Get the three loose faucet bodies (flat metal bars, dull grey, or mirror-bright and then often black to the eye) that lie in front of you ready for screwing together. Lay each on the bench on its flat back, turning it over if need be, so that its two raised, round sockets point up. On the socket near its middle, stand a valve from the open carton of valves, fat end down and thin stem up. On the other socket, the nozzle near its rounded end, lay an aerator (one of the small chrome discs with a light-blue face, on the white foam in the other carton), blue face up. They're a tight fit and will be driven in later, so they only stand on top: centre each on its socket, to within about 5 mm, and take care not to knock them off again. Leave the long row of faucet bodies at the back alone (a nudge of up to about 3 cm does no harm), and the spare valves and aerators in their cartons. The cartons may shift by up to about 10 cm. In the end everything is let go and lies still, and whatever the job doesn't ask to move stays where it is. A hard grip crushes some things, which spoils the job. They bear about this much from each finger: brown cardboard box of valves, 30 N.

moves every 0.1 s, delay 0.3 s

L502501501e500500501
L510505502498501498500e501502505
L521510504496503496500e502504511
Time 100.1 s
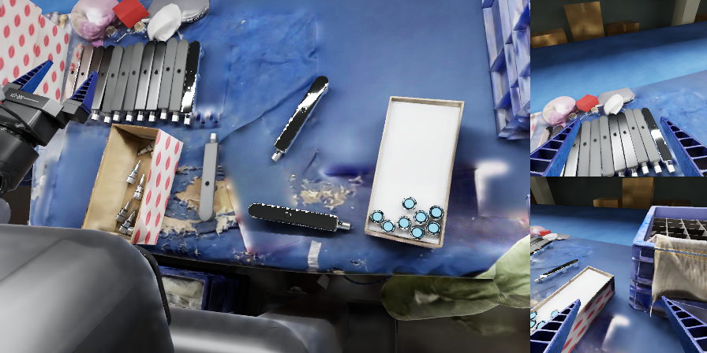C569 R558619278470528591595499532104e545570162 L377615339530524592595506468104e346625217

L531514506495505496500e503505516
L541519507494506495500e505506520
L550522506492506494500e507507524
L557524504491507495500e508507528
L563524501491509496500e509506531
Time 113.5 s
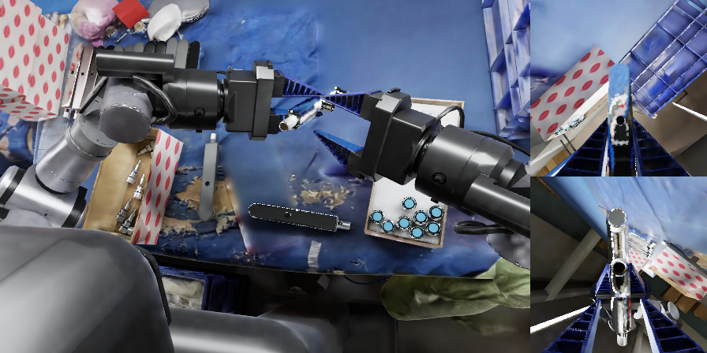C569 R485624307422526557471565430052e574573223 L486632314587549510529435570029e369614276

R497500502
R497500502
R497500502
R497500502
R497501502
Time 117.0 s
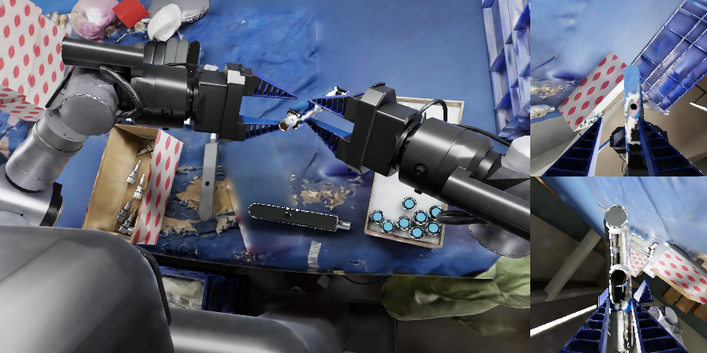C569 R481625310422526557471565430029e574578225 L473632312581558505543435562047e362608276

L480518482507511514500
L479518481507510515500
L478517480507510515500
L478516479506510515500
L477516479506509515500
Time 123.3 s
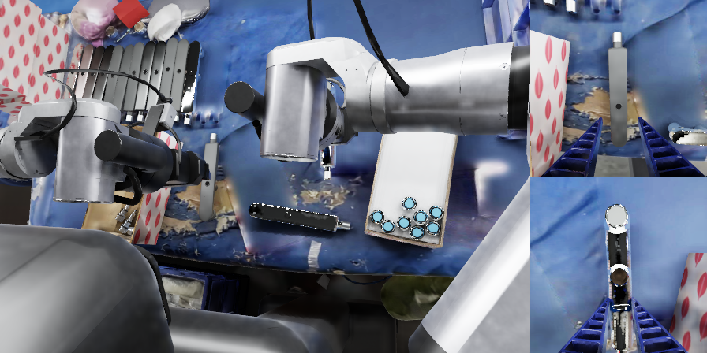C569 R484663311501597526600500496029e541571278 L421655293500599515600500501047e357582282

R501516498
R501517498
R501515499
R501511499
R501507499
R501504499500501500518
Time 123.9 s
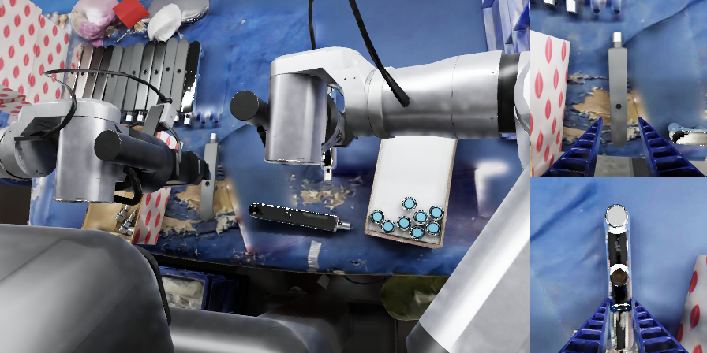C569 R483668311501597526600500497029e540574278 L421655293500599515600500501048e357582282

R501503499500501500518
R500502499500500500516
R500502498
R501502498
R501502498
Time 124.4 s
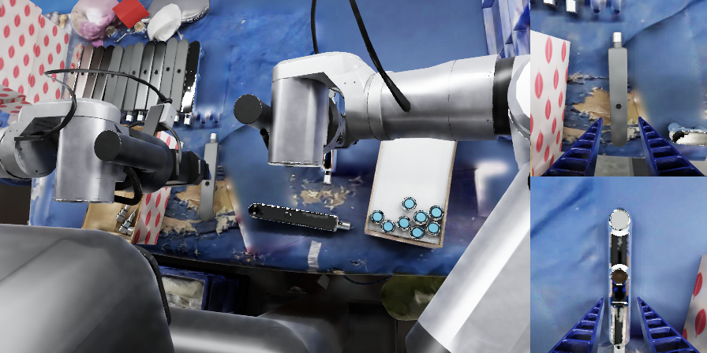C569 R484670311501596526600500496044e540575278 L421655293500599515600500501048e357582282

R501495497
R501487496
R500477496
R499472496
R499475497
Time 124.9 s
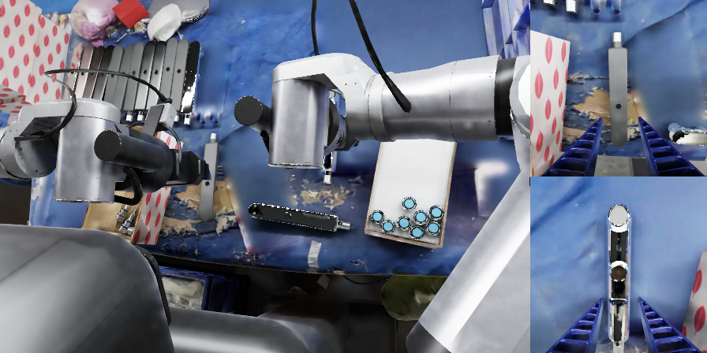C569 R484670310501597526600500496046e540574278 L421655293500599515600500501048e357582282

R499480498
R500489499
R500496500
hold
hold
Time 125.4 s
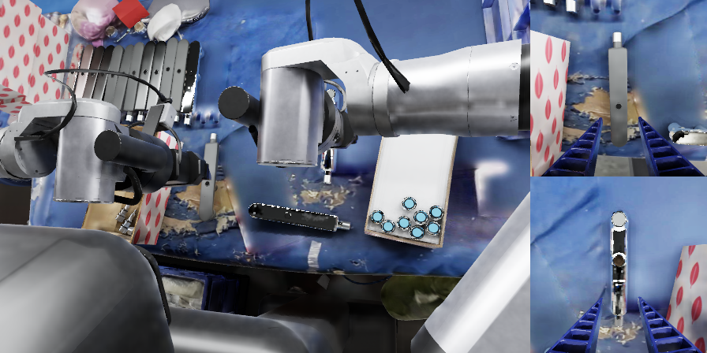C569 R484659308501597526600500496046e542569277 L421655293500599515600500501048e357582282

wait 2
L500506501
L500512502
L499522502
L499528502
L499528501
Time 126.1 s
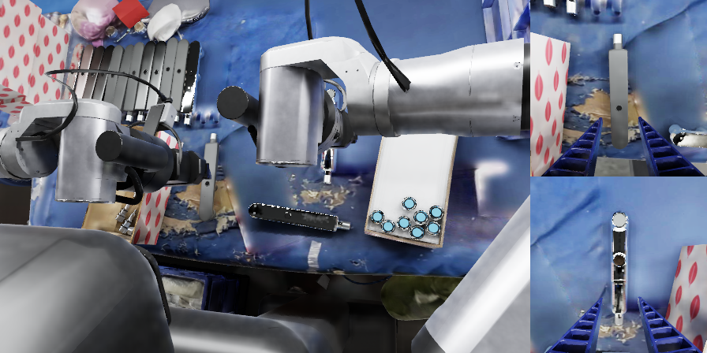C569 R484658308501597526600500496046e542568277 L421657294500599515600500501048e357583281

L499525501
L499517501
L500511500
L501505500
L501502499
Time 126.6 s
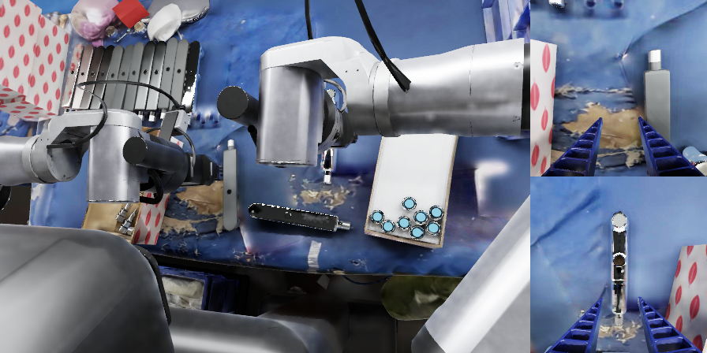C569 R484658308501597526600500496046e542568277 L421668295500599515600500501048e357589281

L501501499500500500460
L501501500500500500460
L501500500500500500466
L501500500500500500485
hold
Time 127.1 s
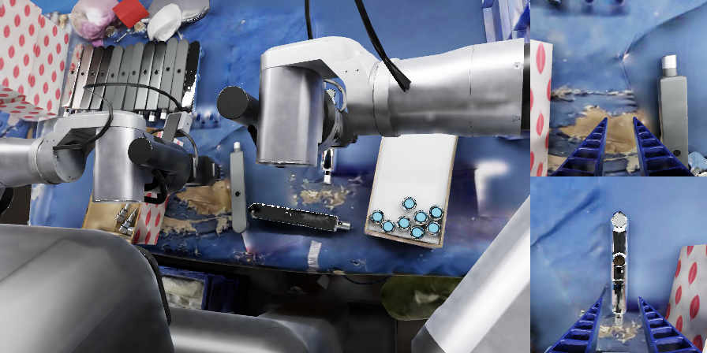C569 R484658308501597526600500496046e542568277 L421670296500599515600500501025e357590280

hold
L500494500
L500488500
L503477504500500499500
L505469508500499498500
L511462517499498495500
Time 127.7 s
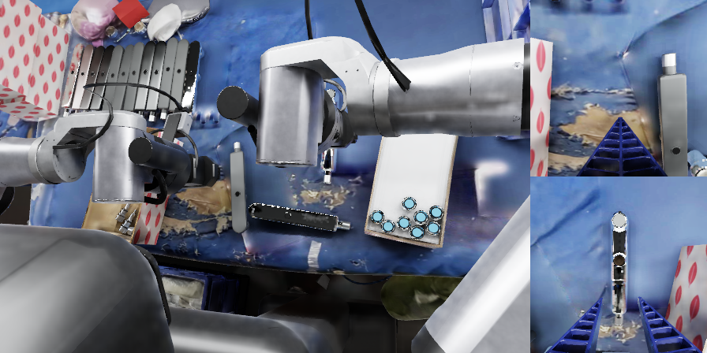C569 R484658308501597526600500496046e542568277 L421669295500599515600500501000e358589281

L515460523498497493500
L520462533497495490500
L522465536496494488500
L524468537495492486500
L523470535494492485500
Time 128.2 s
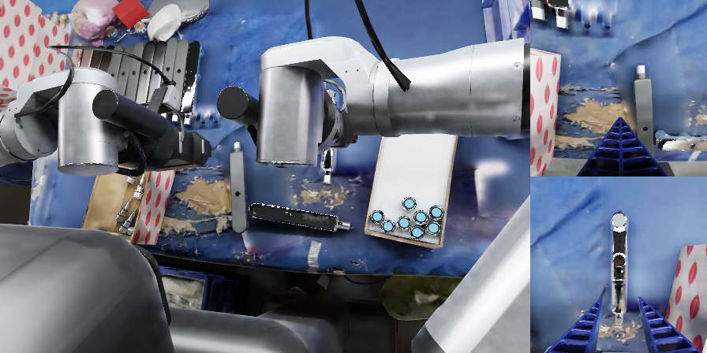C569 R484658308501597526600500496046e542568277 L426653301507599510600492504000e358582282

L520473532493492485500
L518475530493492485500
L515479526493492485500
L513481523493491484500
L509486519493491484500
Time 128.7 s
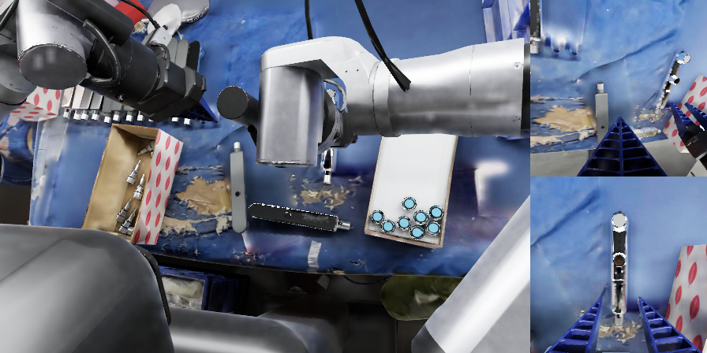C569 R484658308501597526600500496046e542568277 L437638317531595500593470519000e362580285

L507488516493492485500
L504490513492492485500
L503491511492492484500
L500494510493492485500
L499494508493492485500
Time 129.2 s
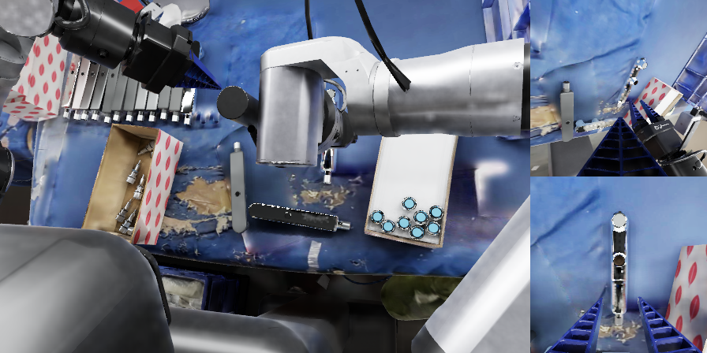C569 R484658308501597526600500496046e542568277 L443629327556583494578450537000e363584285

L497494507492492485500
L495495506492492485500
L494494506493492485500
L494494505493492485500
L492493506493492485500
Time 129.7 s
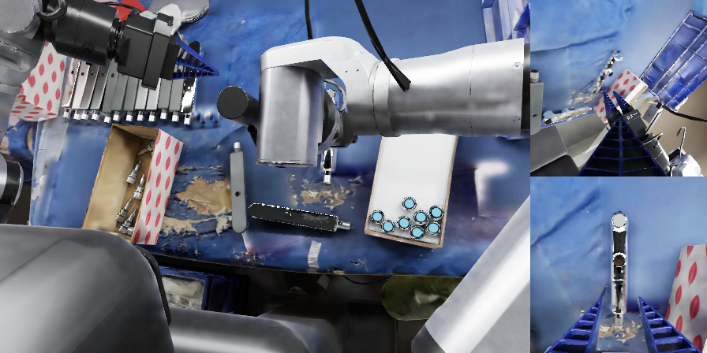C569 R484658308501597526600500496046e542568277 L444625331577563493556438555000e359591281

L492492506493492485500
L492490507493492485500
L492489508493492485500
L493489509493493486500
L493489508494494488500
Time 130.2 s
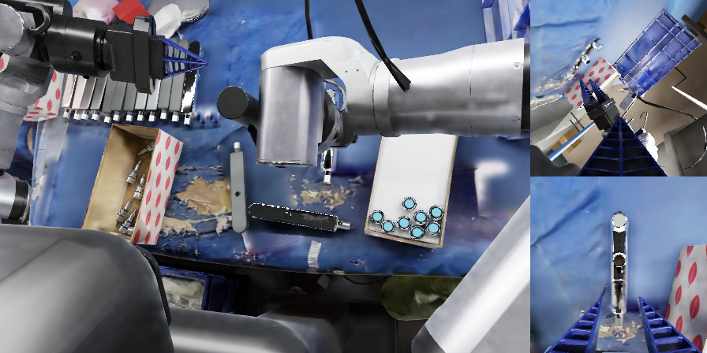C569 R484658308501597526600500496046e542568277 L441621333592539497530435570000e355599276

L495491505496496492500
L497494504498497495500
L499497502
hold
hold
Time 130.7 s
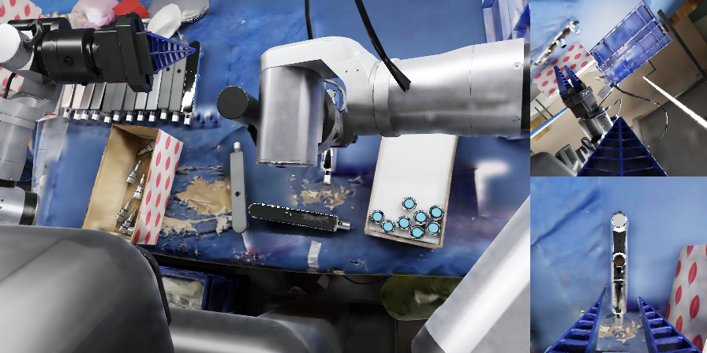C569 R484658308501597526600500496046e542568277 L438616336598520504510439578000e355604273

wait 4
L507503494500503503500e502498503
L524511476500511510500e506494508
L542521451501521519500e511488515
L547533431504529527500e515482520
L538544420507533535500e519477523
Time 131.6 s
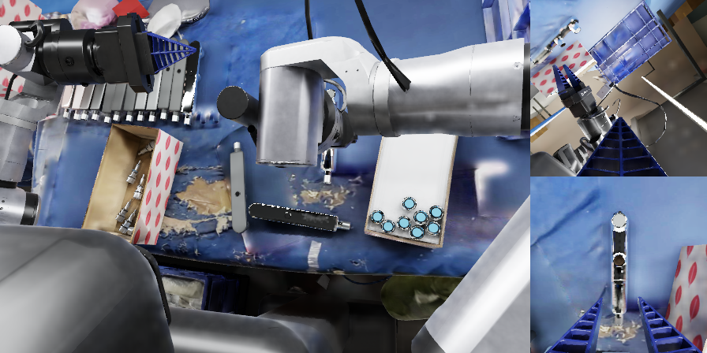C569 R484658308501597526600500496046e542568277 L440617335597523501513440579000e355604273

L518552421511532540500e521473524
L495553432516530541500e521470521
L476550450519527540500e521469519
L466540469521523536500e521469516
L463528485521518529500e517473511
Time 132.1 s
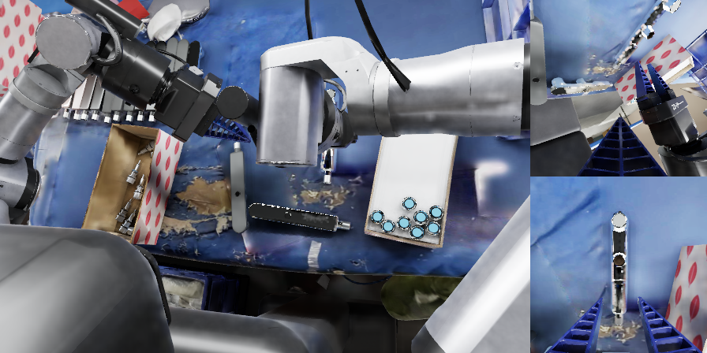C569 R484658308501597526600500496046e542568277 L454639300559574467578460549000e364594283

L469517494517513521500e512479507
L480508498511508513500e508486504
L492503500505503505500e504494502
L498501501
L499500501
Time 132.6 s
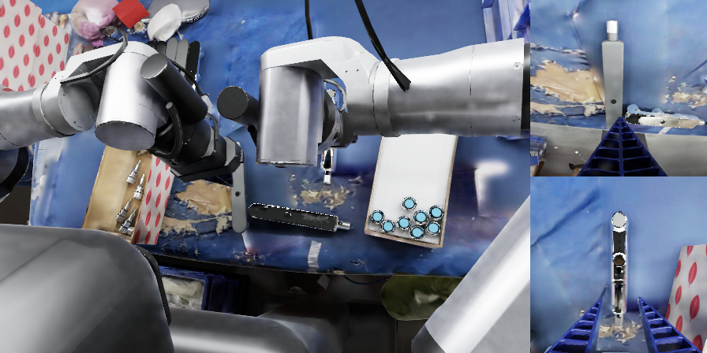C569 R484658308501597526600500496046e542568277 L439655289504599487599497513000e372582289

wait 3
L499500501500500501514
L500500500500500500508
L500500499500500500521
L500500499500500500515
L500502499500500500528
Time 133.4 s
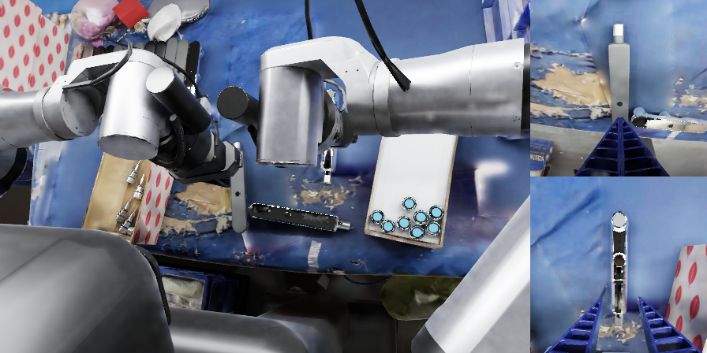C569 R484658308501597526600500496046e542568277 L437655289501599490599500511006e373580289

L500504498500500500520
L500515496499500500518
L501525495499500500509
L500530494499500500505
L500530495
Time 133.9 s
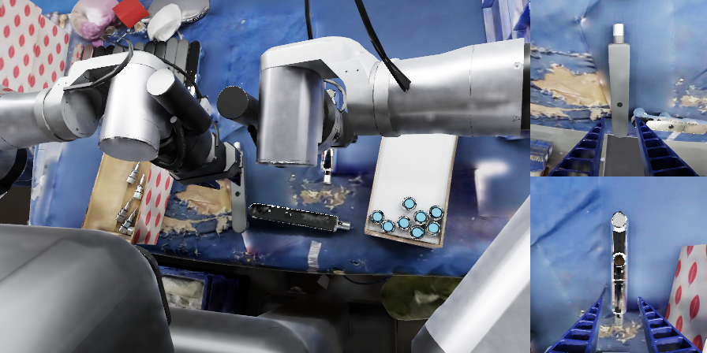C569 R484658308501597526600500496046e542568277 L438657289502599490599500512042e373581289

L500522496
L500514497
L500506499
L500503499
L501501499500500500460
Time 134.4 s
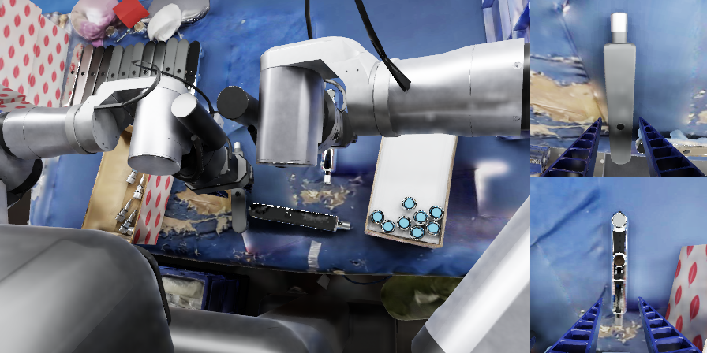C569 R484658308501597526600500496046e542568277 L438669287502599489599500512049e373587289

L501500499500500500460
L500500499500500500464
L500500499500501500471
L500500499500501500471
L500500500500500500471
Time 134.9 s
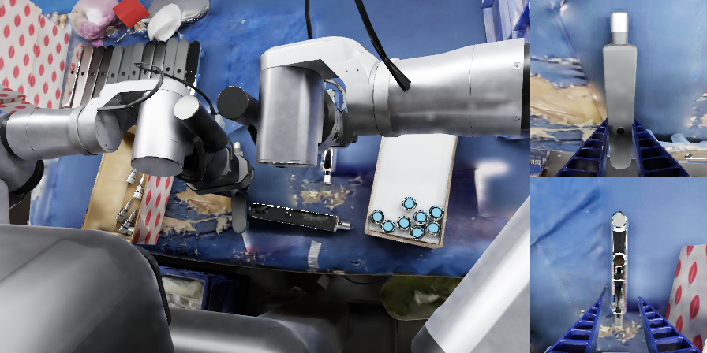C569 R484658308501597526600500496046e542568277 L438670287501599489599500512029e373588289

L500494500
L500487500
L504478502499499499490
L507473504498498498490
L513474507496495495490
L517476509494493493490
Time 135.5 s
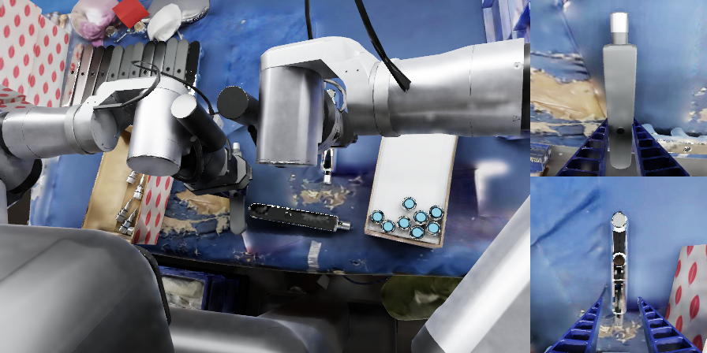C569 R484658308501597526600500496046e542568277 L438667286501599488599500512029e373587289

L520483510492491491490
L521489510491489490490
L517493508490488489490
L513492508490488489490
L508490510490487489490
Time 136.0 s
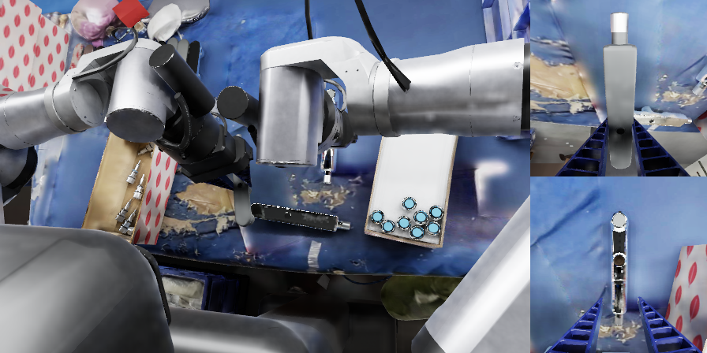C569 R484658308501597526600500496046e542568277 L445656288514596478597492523029e373585289

L505489510491487488490
L500488511492487488490
L497486511492487488490
L495484513493487488490
L493483515493487488490
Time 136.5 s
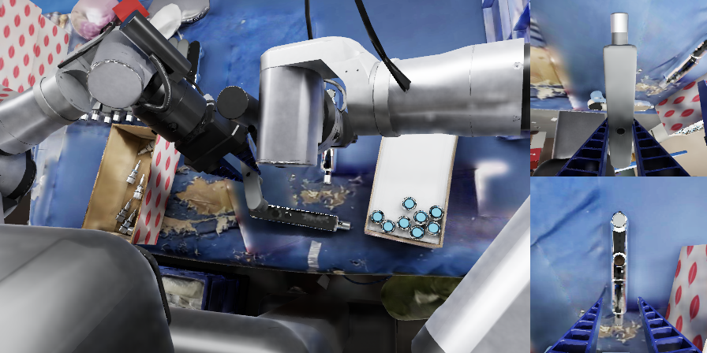C569 R484658308501597526600500496046e542568277 L451652291538586466587479546029e367589286

L490481517493486488490
L488480519494486488490
L487478522495486488490
L487476523495485488490
L486473527496485488490
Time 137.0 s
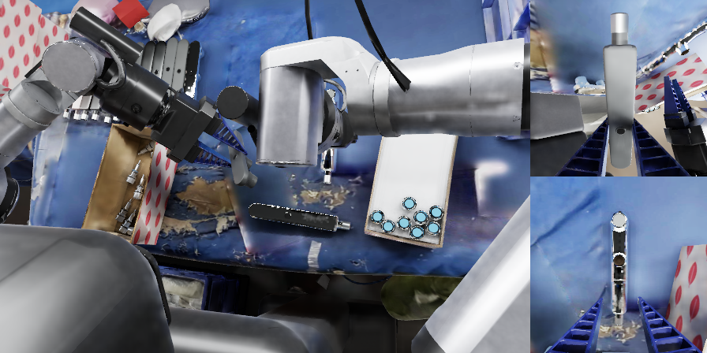C569 R484658308501597526600500496046e542568277 L447643298563570467568471567029e355592278

L485471529497485488490
L487472528497486490490
L489476525498488491490
L493482518499492494490
L495487513499495496490
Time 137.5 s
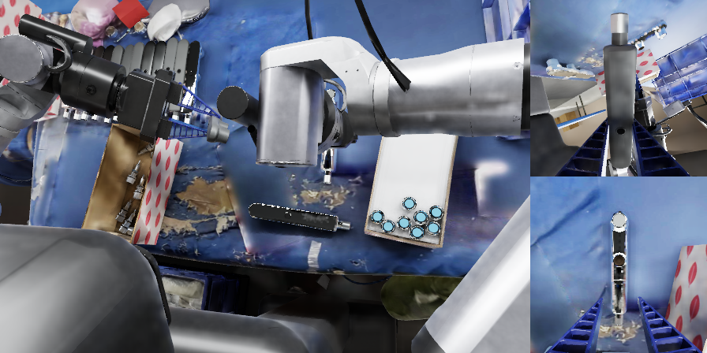C569 R484658308501597526600500496046e542568277 L441630310583552480542466584029e347593271

L498492507499497498490
L499496503
L499498501
hold
L499498501
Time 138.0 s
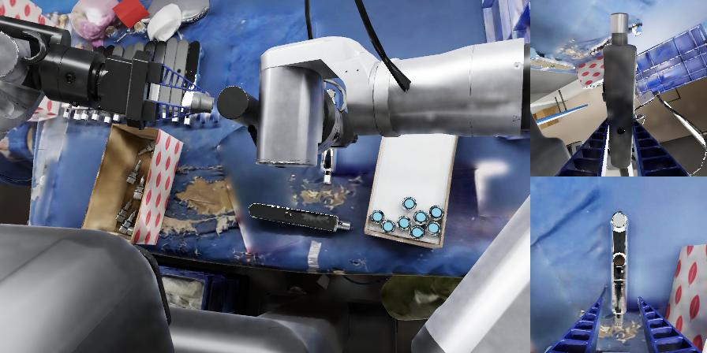C569 R484658308501597526600500496046e542568277 L439623317588545488530465589029e345592269

L500498501
L500499501
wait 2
R498500501e499500501
R494501501500503503500e500502500
R488502501501506506500e502505499
R484503502501509510500e504507498
R479503502500512513500e506509497
R476502503500514515500e506511497
R471500503499516518500e507513496
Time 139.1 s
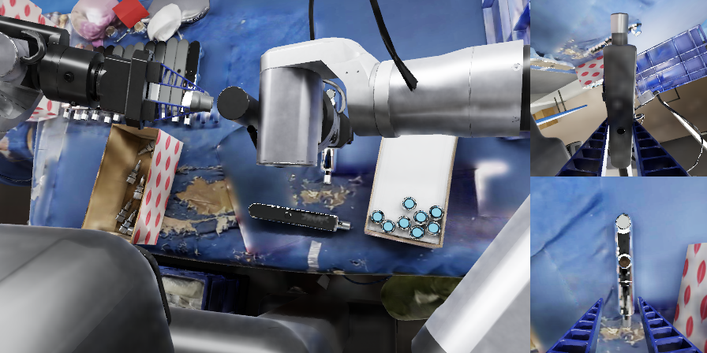C569 R480659309496596527599507490046e542569276 L439623317588545489529465589029e345592269

R470498504498518520500e508514495
R469496505497519521500e509515494
R469493504496520522500e509515493
R468489505495520524500e510516492
R470486505494520525500e510516491
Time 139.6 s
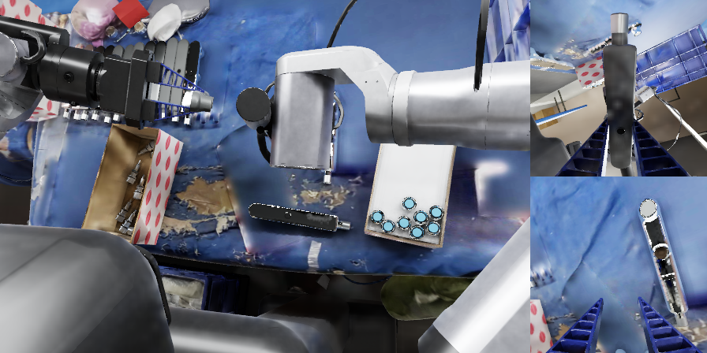C569 R466658311475592531585536461046e546575274 L439623317588545489529465589029e345592269

R473484506492520525500e510515490
R475481505491518525500e509515490
R478478506491517525500e509515490
R481477505490516524500e509514489
R484477505489514523500e508513490
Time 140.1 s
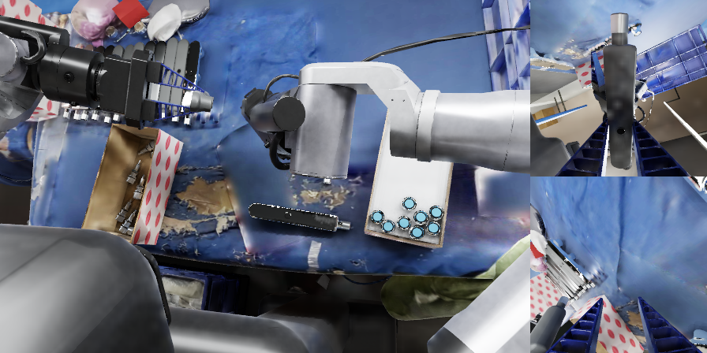C569 R450651315449578536542559431046e551583270 L439623317588545489529465589029e345592269

R487476504489513522500e508512490
R491477504490512520500e508510489
R493479502491509518500e507509490
R495481502492507516500e506508491
R497483502493506514500e505507492
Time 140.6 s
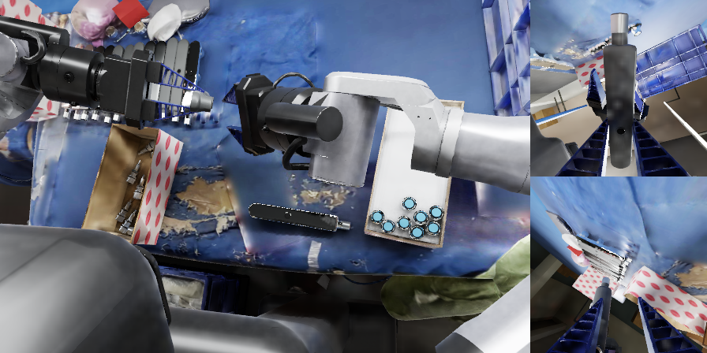C569 R441638318430559541495553415046e555589265 L439623317588545489529465589029e345592269

R498487501494505511500e504505493
R500491500495503508500e503504495
R500494499497501505500e502502496
R500498501e501501498
hold
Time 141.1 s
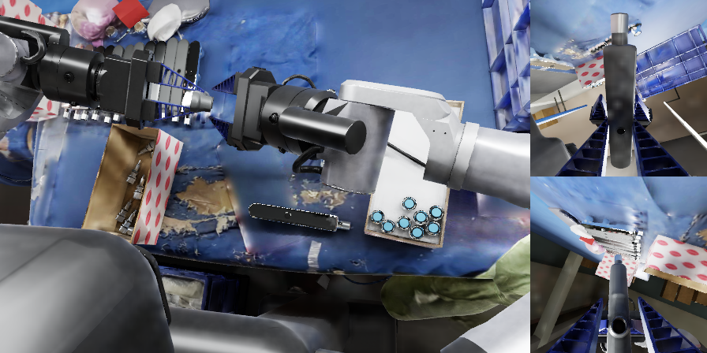C569 R439629319422545543473538411046e557592261 L439623317588545489529465589029e345592269

hold
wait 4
R498501501
R495503502
R495504503
R496503503
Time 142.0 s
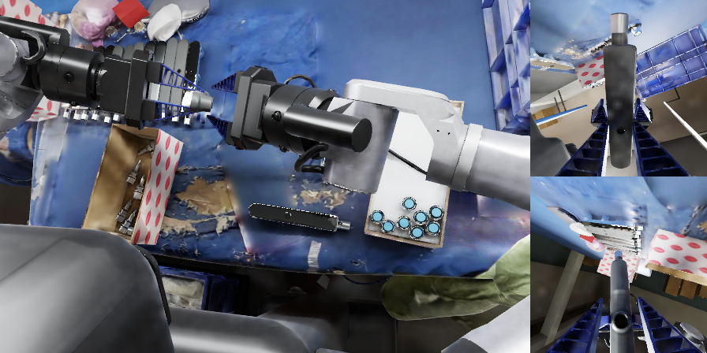C569 R439628319420543543471535411046e557593260 L439623317588545489529465589029e345592269

R497503503
R496503503
R496502503
R496502502
R497502502
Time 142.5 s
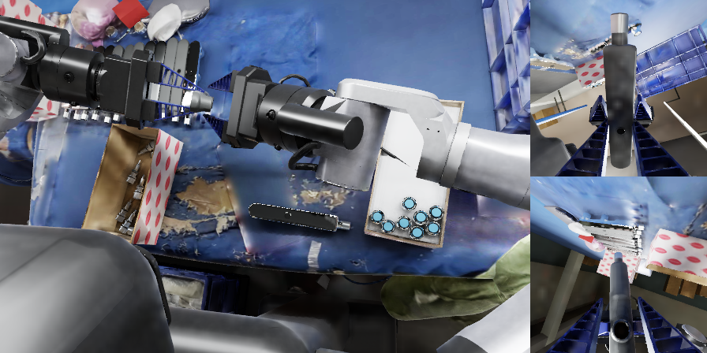C569 R437630320420543543471535411046e556595262 L439623317588545489529465589029e345592269

R498502502
R498502502
R497501501
R497501501
R497501502
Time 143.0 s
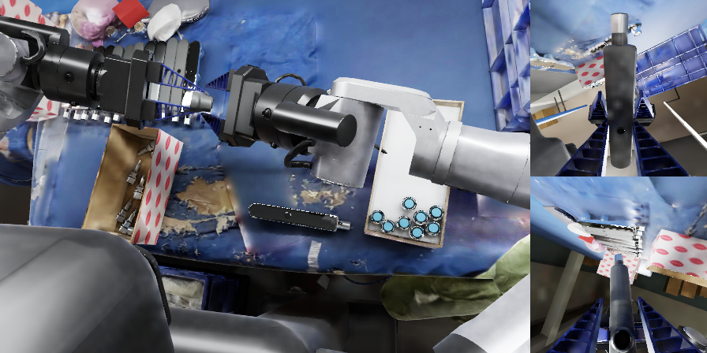C569 R435631322420543543471535411046e554596263 L439623317588545489529465589029e345592269

R498501502
R498502502
R497502502
R497502502
R498501501
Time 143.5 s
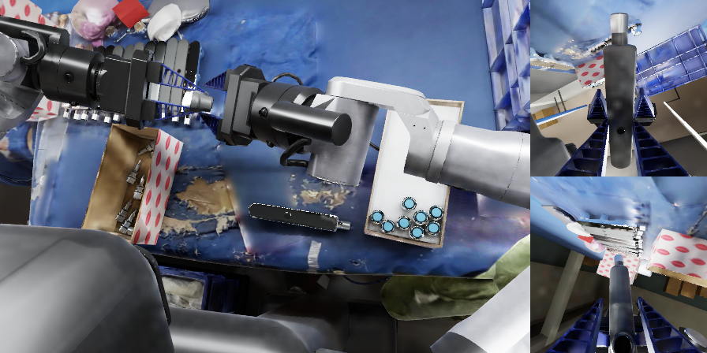C569 R434631322420543543471535411046e553597264 L439623317588545489529465589029e345592269

R499501501500500500460
R499500500500500500460
R500500500500500500468
R500500500500500500472
R500500500500500500472
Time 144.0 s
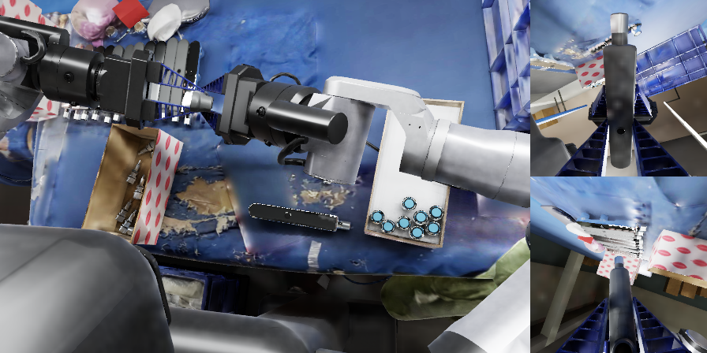C569 R433632323420543543471535411031e552598264 L439623317588545489529465589029e345592269

R500500500500500500472
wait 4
L500500500500500500519
L500500500500500500519
L500500500500500500516
hold
hold
hold
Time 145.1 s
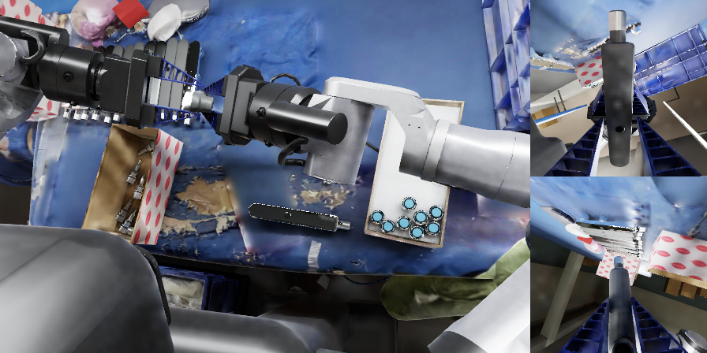C569 R433632323420543542471534411029e552598264 L439623317589545489529465589046e345592269

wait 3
L495496500
L491493500
L487489501
L485487500
L485488501
L487491501
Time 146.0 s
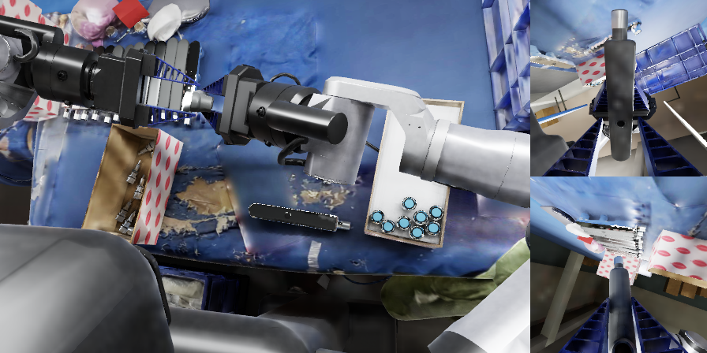C569 R433632323420543543471534411029e552598264 L437621317588545488529465589047e344591268

L493495501
L497498501
hold
hold
R500502499502499498490
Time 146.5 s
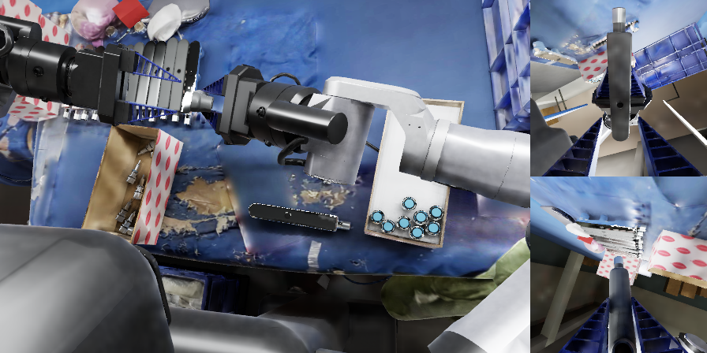C569 R433632323420543543471534411029e552598264 L431617317588545489529465589047e342588267

R499504498504498496490
R499510496508496493490
R498513494511493491490
R498515493512492489490
R500514495513492489490
R500510496508496493490
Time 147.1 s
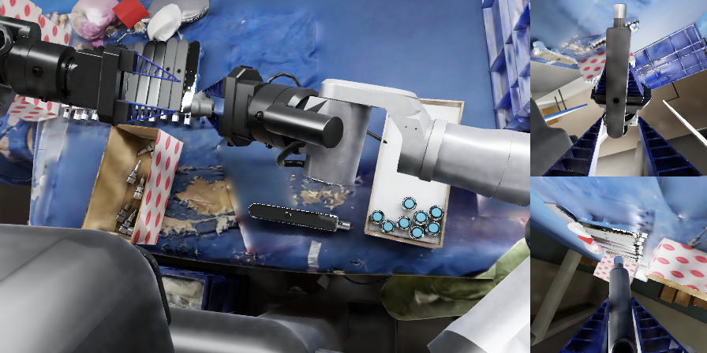C569 R433634322422545543478544413029e551598265 L431617317589545489529465589047e342588267

R500510496508495493490
R499512494511493491490
R501514495513492489490
R500514495513491489490
R501514496513491489490
